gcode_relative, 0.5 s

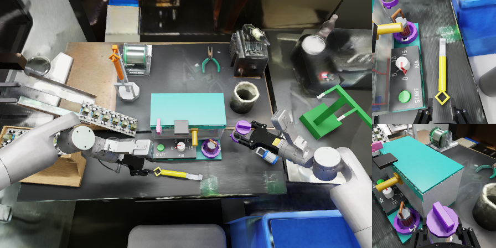R 465 -220 111, 58 69 -43, 76 -64 0, 46. L 368 81 65, -7 -66 -75, -99 12 -2, 30. Camera 150 -1 865, 41 -4 -91, -3 -100 3

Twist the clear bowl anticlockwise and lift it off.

T1 G91 G1 X17.8 Y-4.7 Z-28.1 A0.1 B-0.1 C-2.1 S35.5
T2 G91 G1 X-2.4 Y-13.5 Z-8.7 A-0.1 B0.7 C-0.7 S29.1
